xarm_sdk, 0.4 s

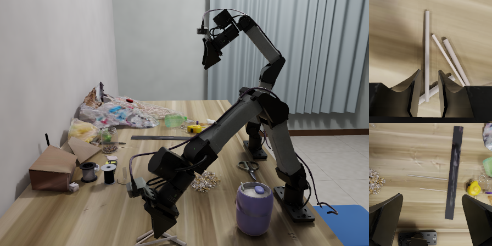R 249 -271 425, 78 -5 -62, 0 -100 7, 87. L 463 397 47, 61 12 -78, 20 -98 0, 25. Camera 424 1114 597, -6 -95 -31, -100 6 0
right.set_servo_cartesian([248.7, -270.6, 424.6, 173.3, -51.4, 5.2])
right.set_gripper_position(850)
left.set_servo_cartesian([463.0, 396.5, 47.0, 179.7, -38.6, 12.0])
left.set_gripper_position(249)

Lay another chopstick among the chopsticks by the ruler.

right.set_servo_cartesian([248.7, -270.4, 424.7, 173.4, -51.5, 5.1])
left.set_servo_cartesian([467.1, 400.2, 28.5, 180.4, -39.1, 11.8])
left.set_gripper_position(256)
